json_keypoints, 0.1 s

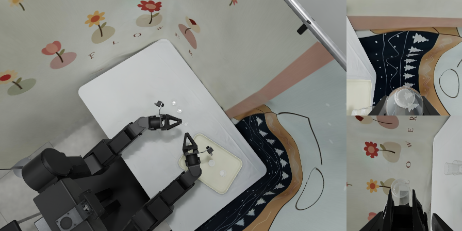R 513 16 145, 40 92 0, 0 0 -100, 48. L 523 91 154, 84 -54 1, 0 1 100, 33. Camera 389 -47 1421, 10 14 -99, 81 -59 0
{"right": {"points": [464.6, -93.6, 145.7, 512.9, 16.3, 179.6, 512.9, 16.1, 111.2]}, "left": {"points": [421.8, 156.0, 153.4, 522.5, 91.1, 180.6, 522.7, 90.7, 128.0]}}

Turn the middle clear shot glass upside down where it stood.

{"right": {"points": [466.0, -92.7, 146.7, 514.0, 17.6, 180.8, 514.0, 16.9, 110.6]}, "left": {"points": [420.4, 157.3, 152.4, 520.9, 91.8, 176.0, 521.0, 91.7, 129.0]}}
